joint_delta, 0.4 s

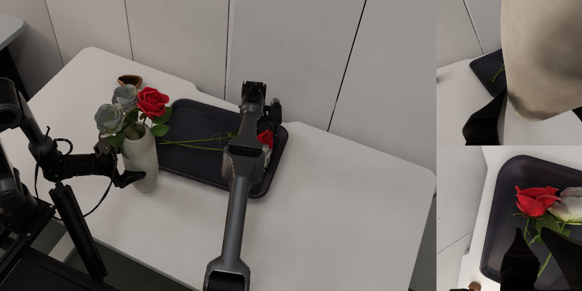R joints 14 152 -138 -2 67 83, 535 -131 73, 21 6 -98, -90 -39 -22, 38. L joints -48 100 -7 0 -62 0, 245 94 135, 69 -58 -43, -64 -77 0, 93. Camera -374 -452 1205, 56 27 -78, 43 -90 0

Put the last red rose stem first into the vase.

R495584415506509482489 L500500500500500500459
